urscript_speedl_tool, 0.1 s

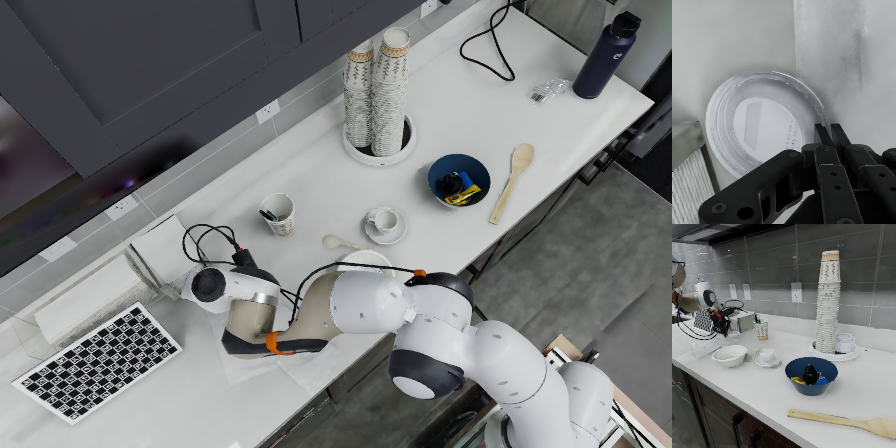R -331 1221 372, -12 97 20, 48 23 -85, 6. Camera 1241, -4 90 44, 100 5 0

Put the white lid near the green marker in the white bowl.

speedl(in_tool([0.096, 0.023, -0.130, -0.01, 0.06, 0.28]), a=5)
rq_move(254)
